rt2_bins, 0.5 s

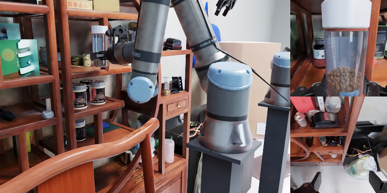R 374 -375 415, 49 -2 -87, -3 -100 1, 88. L 555 318 225, 98 -14 -13, -14 -99 0, 63. Camera -292 985 311, 65 -73 -23, -75 -67 0

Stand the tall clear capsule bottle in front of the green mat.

0 128 128 128 128 128 128 0 119 81 94 129 127 168 189
